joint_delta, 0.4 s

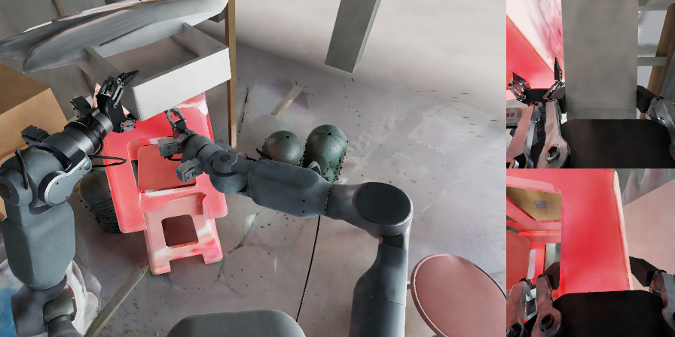R joints -131 -74 99 83 25 -20 12, 714 184 776, 77 64 1, -1 0 100, 94. L joints 0 -55 -25 -106 -148 -3 -68, 622 189 928, 88 -47 -1, 1 0 100, 84. Camera 6 5 1354, 65 -9 -75, -8 -100 5

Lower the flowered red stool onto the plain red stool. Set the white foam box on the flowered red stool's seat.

R501499499502501498495507 L500499500500500501499459
